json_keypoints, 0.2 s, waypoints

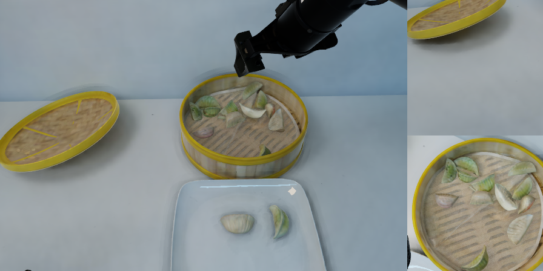R 457 -86 239, 49 28 -82, 45 -89 -4, 99. L 171 288 133, 93 -3 -37, -7 -99 -8, 99. Camera 15 8 533, 69 2 -72, -1 -100 -4
{"right": {"points": [398.0, -120.1, 338.3, 429.9, -32.8, 241.7, 483.7, -139.3, 237.0]}, "left": {"points": [60.3, 291.7, 178.4, 167.5, 228.7, 128.5, 175.4, 347.5, 138.3]}}

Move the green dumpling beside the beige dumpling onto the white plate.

{"right": {"points": [409.6, -110.0, 340.4, 437.4, -30.7, 236.0, 488.0, -138.9, 235.7]}}
